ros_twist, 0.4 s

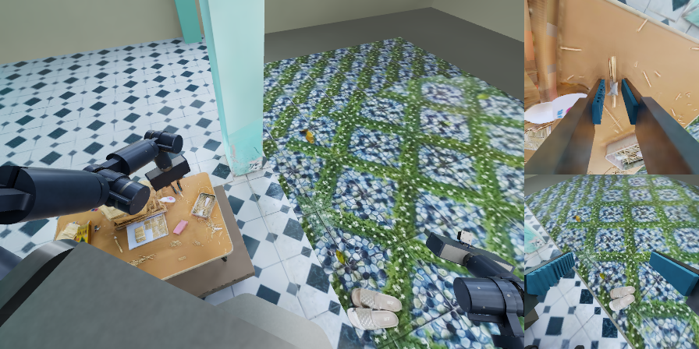R 634 -404 168, 74 0 -68, 0 -100 -1, 92. L 533 590 19, -1 0 -100, 90 -43 -1, 20. Base. Head 22 52. Camera 145 29 860, 57 23 -79, 38 -93 1

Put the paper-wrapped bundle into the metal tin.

right_twist: {linear: {x: 0.000, y: 0.000, z: 0.000}, angular: {x: 0.00, y: 0.00, z: 0.00}}
right_gripper: {position: 0.092}
left_twist: {linear: {x: -0.001, y: 0.002, z: -0.008}, angular: {x: 0.00, y: 0.00, z: 0.00}}
left_gripper: {position: 0.019}
cmd_vel: {linear: {x: 0.000, y: 0.000}, angular: {z: 0.000}}
head: {pan: 0.00, tilt: 0.00}
